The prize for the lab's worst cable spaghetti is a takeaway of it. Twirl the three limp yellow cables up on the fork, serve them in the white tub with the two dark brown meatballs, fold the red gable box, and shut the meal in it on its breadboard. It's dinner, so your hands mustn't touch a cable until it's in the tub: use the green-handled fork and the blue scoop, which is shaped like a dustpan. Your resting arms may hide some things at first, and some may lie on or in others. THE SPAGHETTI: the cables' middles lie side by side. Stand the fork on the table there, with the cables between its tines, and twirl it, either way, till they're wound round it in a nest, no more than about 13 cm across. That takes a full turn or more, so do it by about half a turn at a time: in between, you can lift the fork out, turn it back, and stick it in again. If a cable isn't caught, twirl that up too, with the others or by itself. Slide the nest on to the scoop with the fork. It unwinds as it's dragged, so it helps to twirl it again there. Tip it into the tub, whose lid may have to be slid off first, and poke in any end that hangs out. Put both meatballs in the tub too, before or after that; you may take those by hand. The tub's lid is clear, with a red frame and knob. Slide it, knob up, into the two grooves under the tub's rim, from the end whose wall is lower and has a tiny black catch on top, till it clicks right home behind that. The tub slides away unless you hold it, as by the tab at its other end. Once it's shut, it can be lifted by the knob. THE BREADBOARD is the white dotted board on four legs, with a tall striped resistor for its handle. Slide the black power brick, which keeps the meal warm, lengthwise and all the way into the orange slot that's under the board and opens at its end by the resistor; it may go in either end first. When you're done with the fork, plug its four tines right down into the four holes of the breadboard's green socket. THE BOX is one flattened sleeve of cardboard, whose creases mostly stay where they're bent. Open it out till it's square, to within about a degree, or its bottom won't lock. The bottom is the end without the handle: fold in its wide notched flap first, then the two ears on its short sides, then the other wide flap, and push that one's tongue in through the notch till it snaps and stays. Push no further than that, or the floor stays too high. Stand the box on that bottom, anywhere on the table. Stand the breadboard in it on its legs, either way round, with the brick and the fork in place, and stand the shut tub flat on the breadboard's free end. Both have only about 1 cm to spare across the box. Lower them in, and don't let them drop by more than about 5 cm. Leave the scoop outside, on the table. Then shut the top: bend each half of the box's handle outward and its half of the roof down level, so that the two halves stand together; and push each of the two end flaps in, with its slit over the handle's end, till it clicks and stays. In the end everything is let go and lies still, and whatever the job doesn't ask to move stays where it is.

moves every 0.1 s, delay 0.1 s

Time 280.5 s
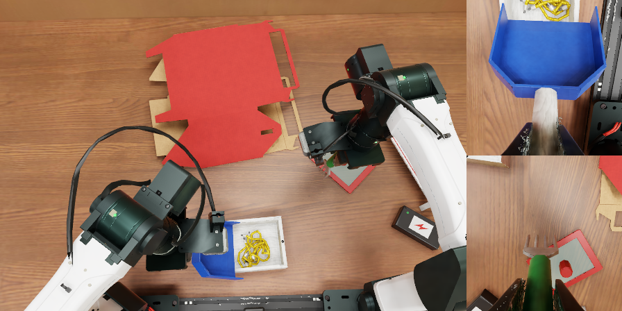C571 R550682310484598494478502598017 L479686269519598498506497400018

L517480504502497512490
L517480504502497512490
L515478503502497505490
L513476502501498498490
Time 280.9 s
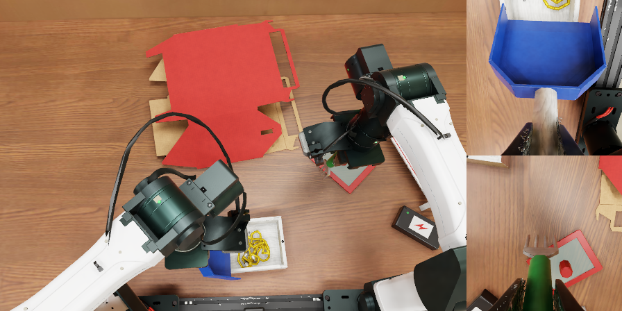C571 R550682310484598494478502598017 L483681270501600498507497400018

L508473500502499491490
L506472499502500487490
L505479497501501489490
L506484496501502490490
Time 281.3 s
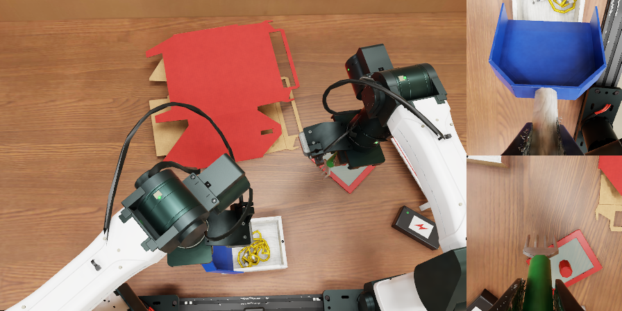C571 R550682310484598494478502598017 L484674271504600501511500401018

L506491495500503493490
L506494495500503495490
L506494495500503494490
L506494496500502494490
L505494495499502495490
L505494495499503495490
L505494495500503495490
L506494495500503494490
L505494496500503495490
L505494495499503495490
L505494495499503495490
L506494496500503494490
L506494496500503494490
L505494495499503495490
L505494495499503495490
L506494495500503495490
R508499503500507499490 L498497499500502490490
R516499505499514498490 L489501504500500487490
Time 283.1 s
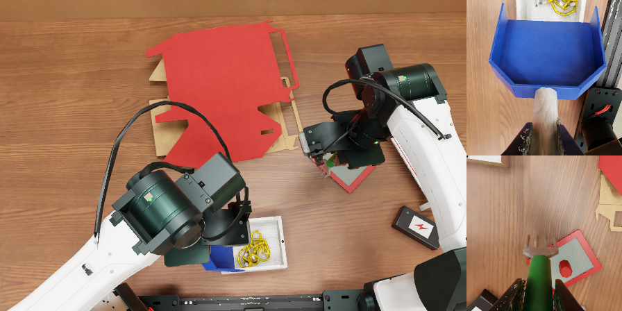C571 R550682310484598494479502598017 L483674271505600501511501401018

R531499510498529496490 L474506514501498481490
R541500515496541495490 L467509523502498477490
R554499518495555493490 L462513529503498475490
R561499521494563492490 L463515531504499474490
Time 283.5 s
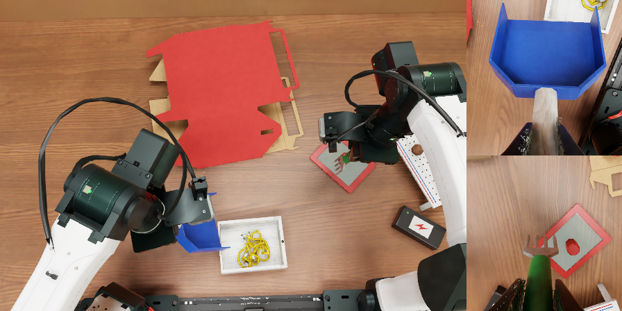C571 R560682313484599497509504600017 L469677279517598505528500404018

R566500522493569492490 L463515530508498474490
R567502521492571492490 L463513531512495474490
R568501520493572492490 L462512530516490476490
R568501521493573493490 L460511531519486477490
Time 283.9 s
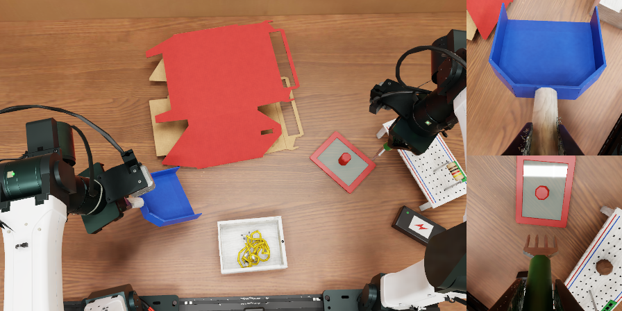C571 R582681319489599501571507570017 L449684289533593514547497412018

R568502520494574493490 L458510530519482479490
R568503519494575493490 L457510531519478480490
R564505512494574494490 L457511532519476481490
R562506508495574494490 L457513533519474481490
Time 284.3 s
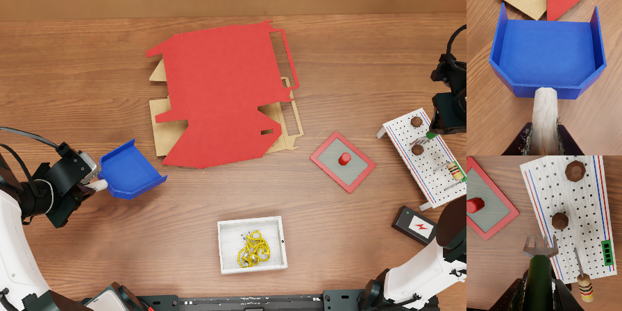C571 R603681325495600501600505502017 L428691298538584538570501429018

R555508501496570496490 L458516532518471482490
R549509498497566496490 L459519531517469482490
R537512489498557497490 L462524528515467483490
R529514482499550497490 L463530526514465484490
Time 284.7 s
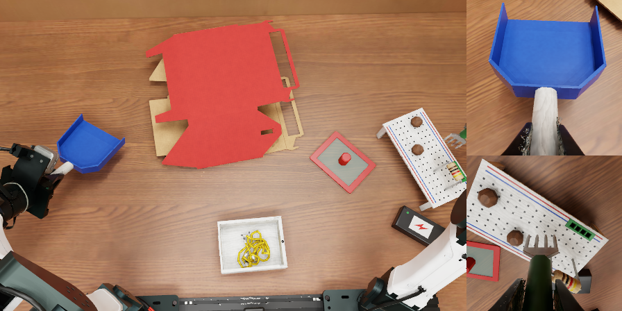C571 R619682324497600501578503438017 L408701308524573564590508457018

R519520474501538497490 L470532522512466483490
R512517468504529496490 L475533519510468481490
R507509472505519495490 L485532512507476483490
R504505479504513496490 L493531508504483485490
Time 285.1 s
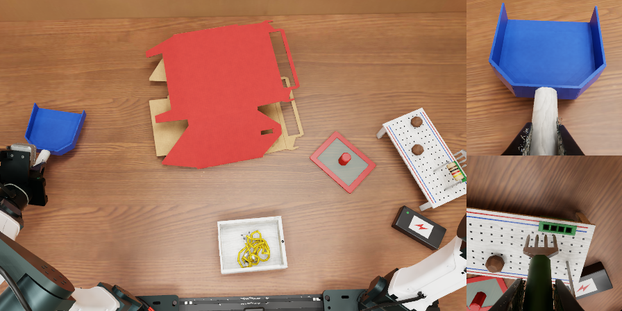C571 R625690316499600503549503413017 L393712316501561579599508493018

R503503489501508497490 L502527504502491489490
R503502495500505498490 L505522503502496492490
R504500500500503498490 L508515502503501495490
R505498501500502497490 L509511502502503497490
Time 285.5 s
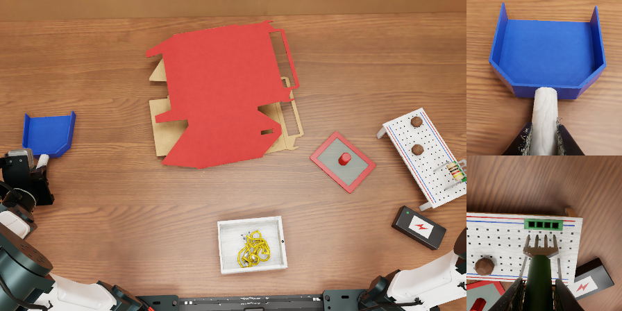C571 R625691312501600505542505410017 L389722318494559580600500507018

R505498501500502497490 L511509501501503497490
R505498501500502497490 L512508499501503497490
R505498502 L508504500501502498523
R505498502 L503500501501502499523
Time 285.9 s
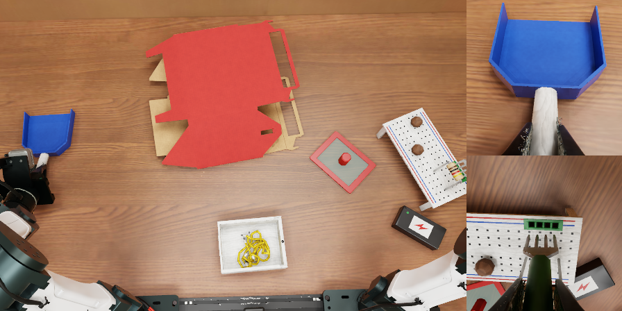C571 R625691312501600505542505409017 L389722318494558581600500508022

R505498502 L507492492502503499517
R505498502 L511483485503505500500
R504498502 L511471478504506501500
R504498501 L510461477506508504500
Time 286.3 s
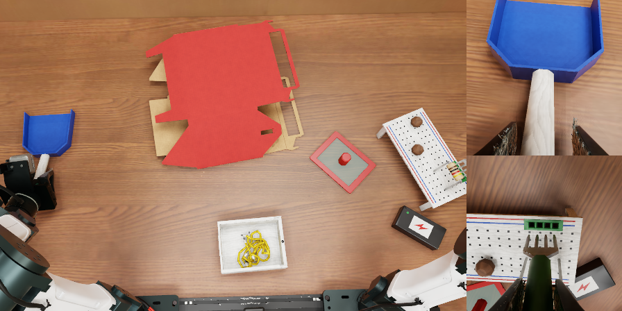C571 R625691312501600506541505409017 L390723313495562578599495510039

R504498501 L523453485506518507500
R504498501 L538449493504529510500
R504498501 L550448501502539513510
R504498501 L551446506502545517510
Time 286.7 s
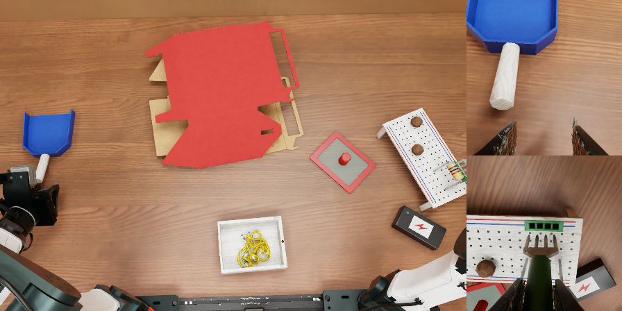C571 R626691312501600506541505409017 L400715304509568573599489498042

R504498501 L554451508503547517512
R503498501 L552456508505546517507
R502498501 L543463507506539515507
R502498501 L537468506506534513505
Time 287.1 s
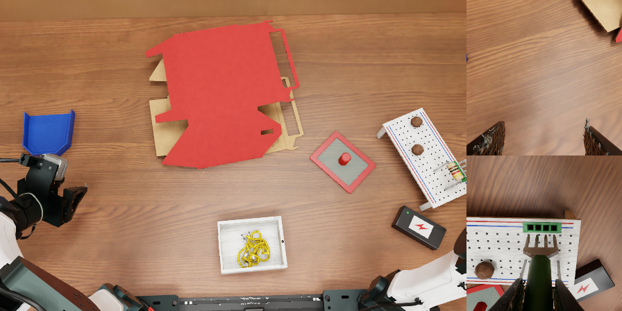C571 R626691312502600505541504409017 L419703302535575557590492456056

R501498502 L527475506506526510500
R501498502 L520479507506520508500
R501498502 L511483507507513506500
R501498502 L506485508508508504500
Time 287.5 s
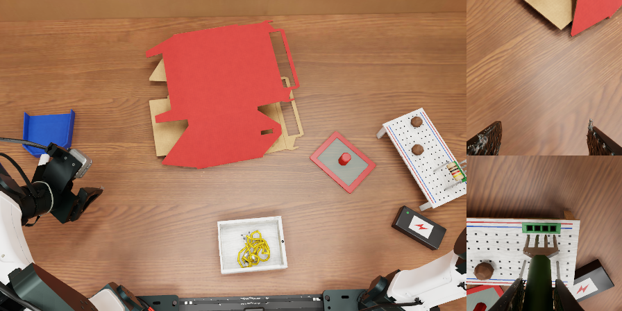C571 R626691312502600505541504409017 L428698302542579545577496436060

R501498502 L502489506507504501500
R501498502 L502492505505502499500
R501498502 L502492506505502499500
L503491506505502499500
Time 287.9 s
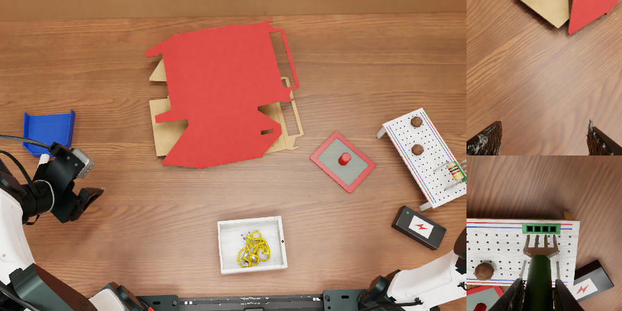C571 R626691312503600505541504409017 L428698302542579544575497434060

L504491506505502499500
L504491506506503499500
L503491506506502499500
L503491506506502499500
L504491506506503498500
L504491506506503498500
L504491506506502499500
L504491507506502499500
L504491506506502498500
L504491505505503498500
L504491506505503498500
L503491507506502499500
L503491507506502499500
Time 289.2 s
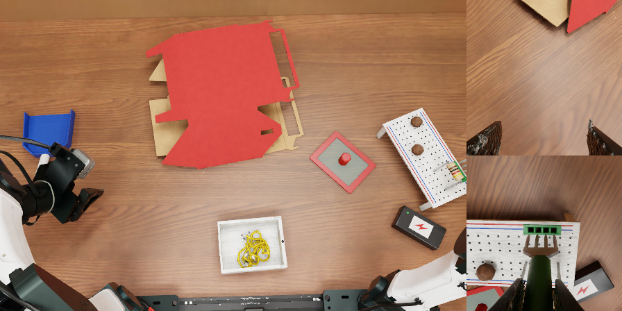C571 R627690312503600506541504409017 L428699301542580544575496434060

L503491507506502499500
R503505502499500501490 L504491506506503499500
R505509505498501502490 L504491506506503499500
R505514506497501503490 L504491506506503499500
R503518503496501504490 L504491507506502499500
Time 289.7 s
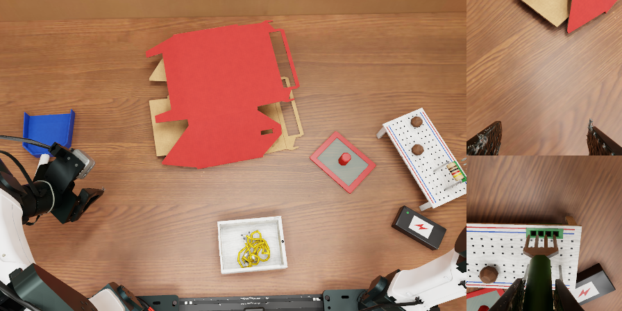C571 R628690314503600506540504409017 L428699301542580544575496434060

R502518501496500504490 L504491507506502499500
R502516502497500503490 L503491506505502498500
R502517502497500503490 L503491506506502498500
R502518501496500503490 L503491506506502499500
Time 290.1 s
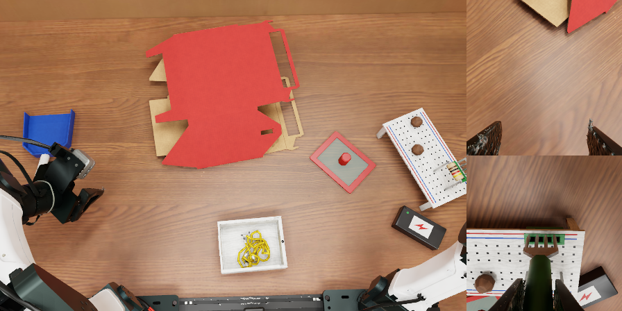C571 R628694315501600503540502408017 L428699301542580544575496434060

R501520501496500504490 L503491507506502499500
R500523501495500505490 L504491506505502499500
R499527500495500506490 L504491506505502498500
R498531499494500507490 L503491506505502499500
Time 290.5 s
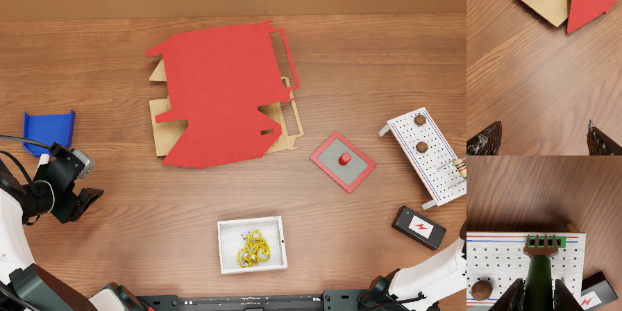C571 R630695316503600502540501408017 L428699301542580544575496434060

R493535495493500508490 L503491506506502499500
R488537491491500510490 L503491507506502499500
R484536489491500512490 L503491506506502499500
R482533489492500513490 L503491506505502499500
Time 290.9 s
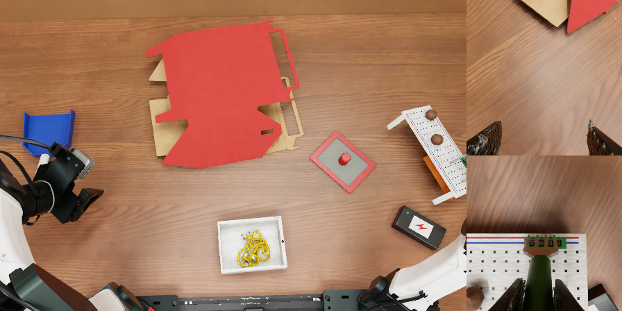C571 R633696317507600503540500408017 L428699301542580544575496434060

R481531488492500512490 L503491506505502498500
R480528488493500512490 L503491506506502499500
R481528488493500512490 L502491507506502499500
R481528488493500512490 L503491506506502499500
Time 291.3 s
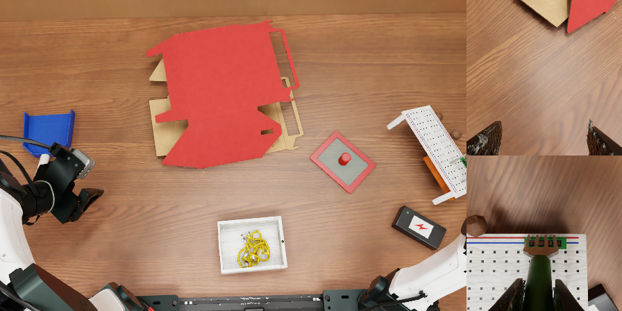C571 R633696317507600503540500408017 L428699301542580544575496434060

R480528488493500512490 L503491506505502499500
R480528488493500512490 L504491506505502498500
R481528488493500512490 L503491506506502499500
R481528488493500512490 L503491507506502499500
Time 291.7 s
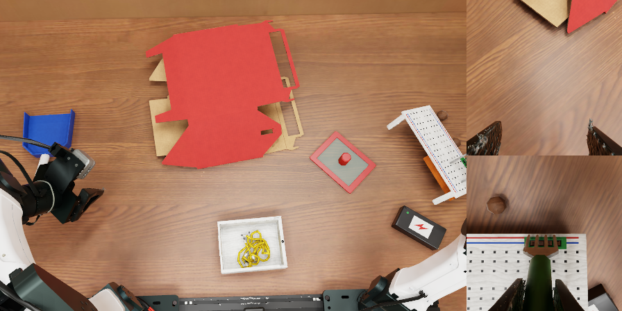C571 R633696317507600503540500408017 L428699301542580544575496434060

R480528488493500512490 L503491506506502499500
R480528488493500512490 L504491506505502498500
R481528488493500512490 L504491506505502498500
R481528488493500512490 L503491506506502499500
R480528488493500512490 L503491507506502499500
R480528488493500512490 L503491506506502499500
R480528488493500512490 L504491506505502498500
R500500500500500500490 L504491506505502498500
L503491506506502499500
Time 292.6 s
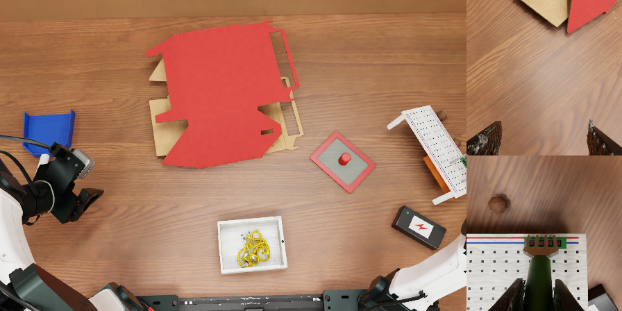C571 R633696317507600503540500408017 L428699301542580544575496434060

R499501499 L503491507506502499500
R498501499 L503491506506502499500
R498501499 L504491506505502498500
R498501499 L504491506505502498500
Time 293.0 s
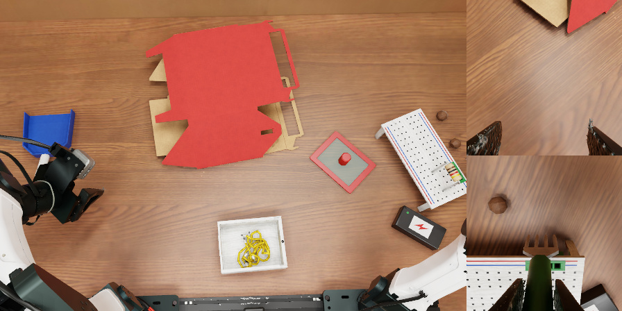C571 R633696317507600503540500408017 L428699301542580544575496434060

R494489498501499503490 L503491506506502499500
R491477498504499504490 L503491507506502499500
R489473497505498504490 L503491506506502499500
R488471495506498503490 L504491506505502499500
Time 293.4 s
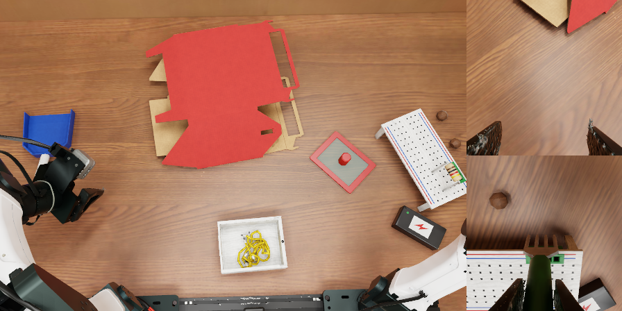C571 R632693317505600503540501408017 L428699301542580544575496434060

R482482491504498503490 L504491506505502498500
R476493488503499502490 L503491506505502498500
R475504486501499503490 L502491506506502499500
R477509487499499504490 L503491507506502499500
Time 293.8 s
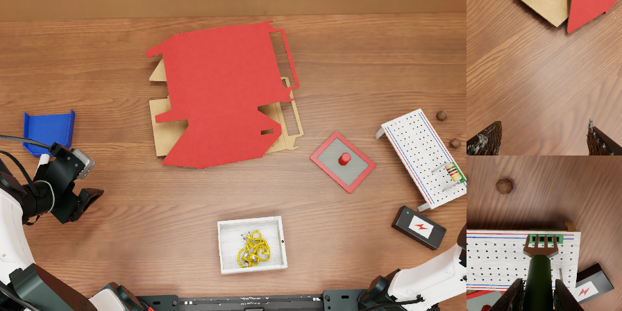C571 R628688314503600505540504408017 L428699301542580544575496434060

R484515494498499504490 L503491507506502499500
R489519498497499505490 L503491506505502499500
R491515499497499504490 L504491506505502498500
R492513499498499504490 L503491506506502499500
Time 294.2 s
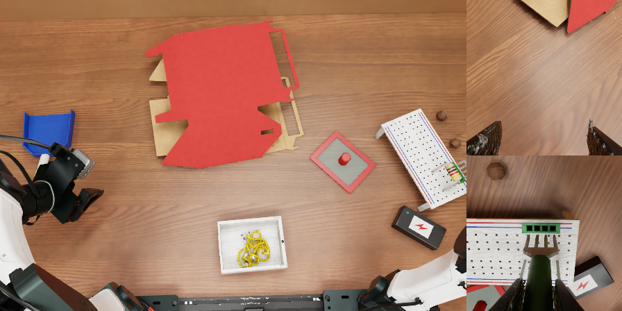C571 R625691312502600504540503408017 L428699301542580544575496434060

R497509499498500502490 L503491507506502499500
R502506500499501501490 L503491506505502499500
R501506500 L503491506505502498500
R501506500 L503491506506502499500
R500506501 L503491507506502499500
R500506501 L503491507506502499500
R500506501 L503491506505502498500
R500506501 L503491506505502498500
R500506501 L503491507506502499500
R500506501 L503491507506502499500
R500505501 L503491506505502499500
R499503500 L503491506505502498500
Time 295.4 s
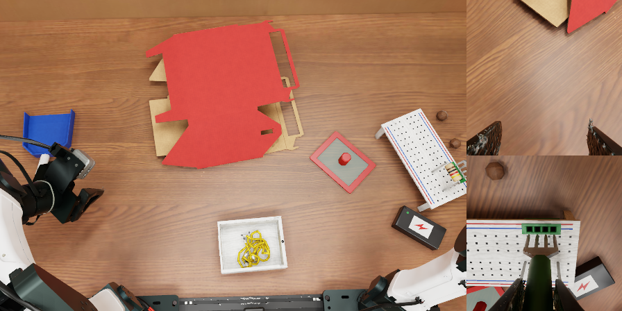C571 R626692312501600503540502408017 L428699301542580544575496434060

L503491506506502499500
L503491507506502499500
L503491506506502499500
L503491506505502498500
L504491506505502498500
L503491507506502499500
L503491507506502499500
L503491506505502499500
L503491506505502498500
L503491506506502499500
R500501500 L503491507506502499500
R501500500500500499490 L503491507506502499500
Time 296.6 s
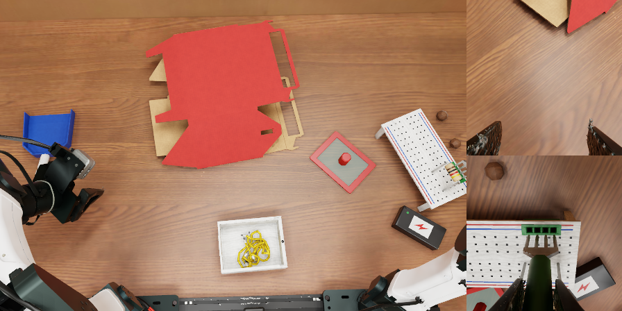C571 R626692312501600503540502408017 L428698301542580544575496434060

R502499501 L503491506505502498500
L503491506505502498500
L503491507506502499500
L503491507506502499500
L504491506505502498500
L504491506505502498500
L503491507506502499500
L503491507506502499500
L503491506505502499500
L503491506505502498500
L503491506506502498500
L502491507506502499500
L503491507506502499500
L503491506505502499500
L504491506505502498500
R501501500 L503491506505502499500
R500503500 L503491507506502499500
R500505500499500500490 L502491507506502499500
R501506500 L503491506505502499500
R501508500498500501490 L503491506505502498500
R501508500 L503491506506502499500
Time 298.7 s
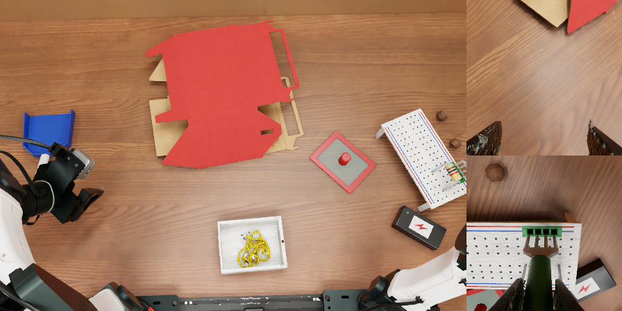C571 R626693312501600503540502408017 L428698302542580544575497434060

R501508500 L502491507506502499500
R501506501499500500490 L503491507506502499500
R501507500 L504491506505502498500
R501508500498500501490 L504491506505502498500
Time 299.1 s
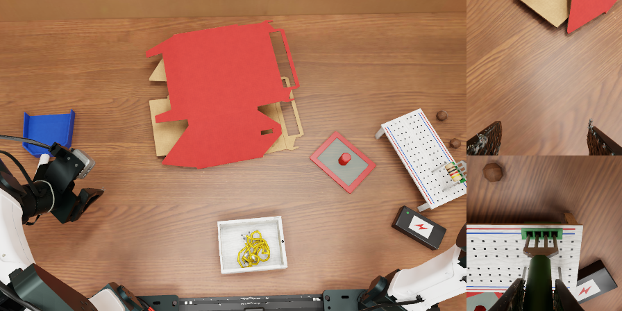C571 R626694313500600502539502408017 L428698302542580544575497434060

R501506499 L503491506505502499500
R501504500 L503491507506502499500
R501502500 L502491507506502499500
L503491506505502499500
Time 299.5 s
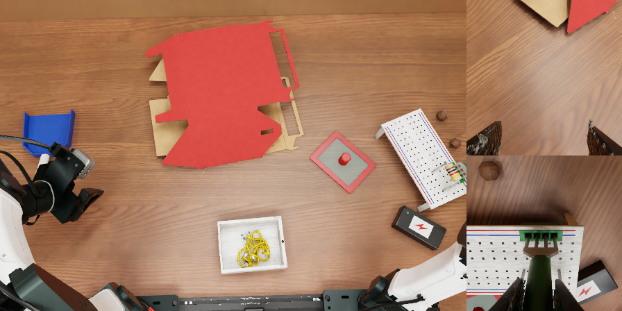C571 R626696313499600500539501408017 L428698302542580544575497434060

L503491506505502498500
L503491506506502499500
L502491507506502499500
L503491507505502499500
L504491506505502498500
L503491506505502499500
L502491507506502499500
L502491507506502499500
L503491506506502499500
R500504499 L503491506505502499500
R500507499499500501490 L504491506505502498500
R499511499498500502490 L503491506505502499500
R499514498497500503490 L503491507506502499500
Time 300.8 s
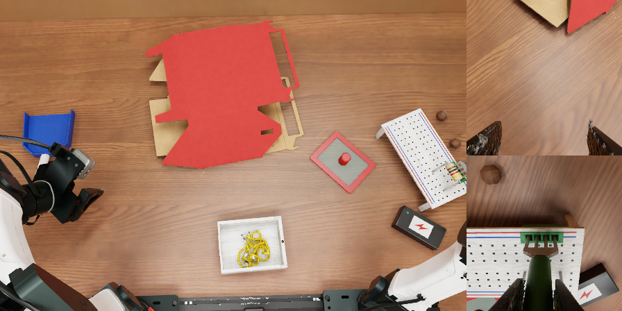C571 R627696313500600501539501408017 L428698302542580544575497434060

R499514498497500503490 L502491507506502499500
R498514498497500503490 L503491506505502499500
R498512498497500502490 L503491506505502498500
R498512498497500502490 L503491506505502499500
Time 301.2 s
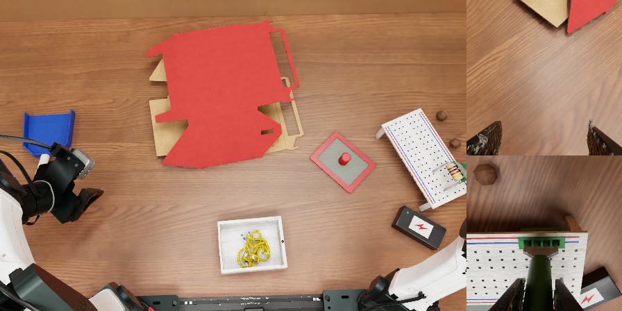C571 R627700314498600498539499408017 L428698302542580544575497434060

R497511497497500502490 L502491507506502499500
R497510496497500502490 L503491507506502499500
R497508496 L503491507506502499500
R497506496 L503491506505502498500
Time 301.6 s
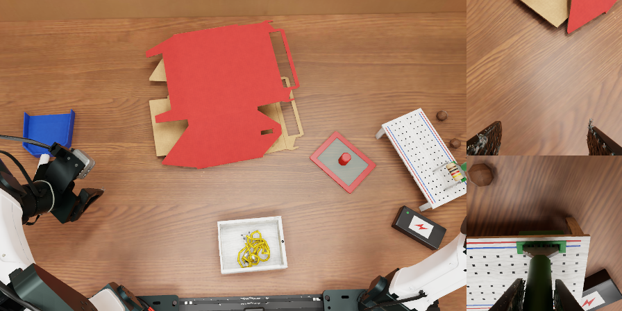C571 R627702314497600497539498408017 L428698302542580544575497434060

R496505496 L503491506505502498500
R496505496 L503491507506502499500
R497505496 L503491507506502499500
R497505496 L503492506505502498500
R496505496 L503492506505502498500
R497505496 L503491506505502499500
R496505496 L503491507506502499500
R496505496 L503491507506502499500
R496505496 L503492506505502498500
R497505496 L504492506505502498500
R496505496 L503491506505502498500
R497505496 L503491506505502499500
R497505496 L503491507506502499500
R499501499500500500515 L503491507506502499500
R502497502501500499515 L503492506505502498500
R502497502500500499512 L503492506505502498500
R501497502 L503491506505502499500
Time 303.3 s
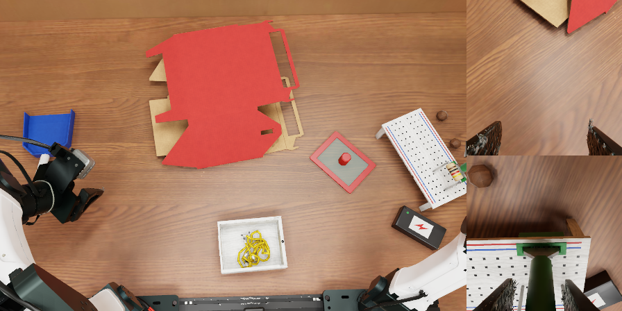C571 R628702314497600497539498408030 L428698302542580544575497434060

R501490501501500499510 L503491507506502499500
R501482501501500499510 L503492507506502499500
R501466502501500499505 L503492506505502498500
R501453502 L504492506505502498500
